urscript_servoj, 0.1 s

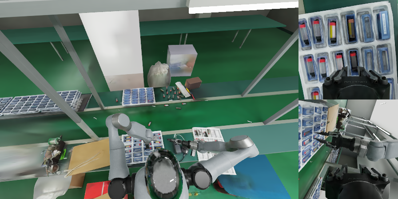R joints -137 -22 38 110 -49 -3 66, 321 -143 243, 32 95 3, -24 5 97, 32. L joints 132 85 -61 -109 -92 32 8, 339 51 62, 1 1 -100, -99 12 -1, 27. Camera -65 42 1298, 64 -4 -77, -9 -100 -3
servoj([-2.3884, -0.3809, 0.6553, 1.9190, -0.8589, -0.0504, 1.1439]) # right
rq_move(176) # right
servoj([2.3089, 1.4868, -1.0675, -1.9056, -1.5995, 0.5629, 0.1457]) # left
rq_move(188) # left

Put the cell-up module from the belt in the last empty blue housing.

rq_move(173) # right
servoj([2.2586, 1.5258, -1.0502, -1.8757, -1.4380, 0.5147, 0.2737]) # left
rq_move(181) # left
